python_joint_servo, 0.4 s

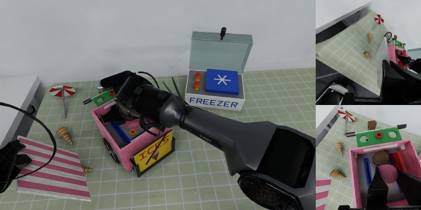R joints 53 129 -116 -20 52 34, 394 116 143, 48 26 -84, 45 -89 -2, 40. L joints 15 38 -34 -17 49 -29, 206 305 226, 69 -3 -72, 51 -68 53, 5. Camera 17 9 606, 66 3 -75, 0 -100 -5
right.servo_j([0.934, 2.250, -2.022, -0.352, 0.911, 0.594])
right.gripper.move(0.040)
left.servo_j([0.268, 0.661, -0.596, -0.289, 0.848, -0.499])
left.gripper.move(0.005)

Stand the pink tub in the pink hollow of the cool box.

right.servo_j([0.941, 2.230, -1.882, -0.422, 0.788, 0.677])
right.gripper.move(0.035)
left.gripper.move(0.000)
